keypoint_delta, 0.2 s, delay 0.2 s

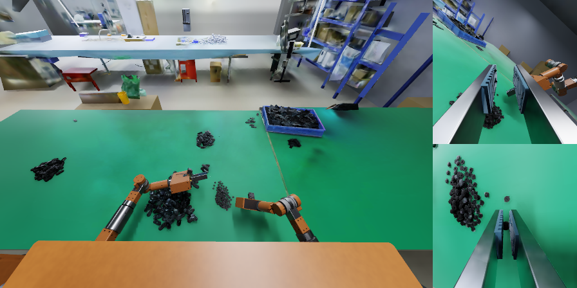R 153 785 312, -24 88 42, 96 28 -4, 7. L -59 656 402, 97 -2 23, 17 -61 -77, 20. Base. Camera 835, 0 72 69, 100 0 0

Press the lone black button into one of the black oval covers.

R499487520461483490447490486 L500500500501497497499503503 B500500500
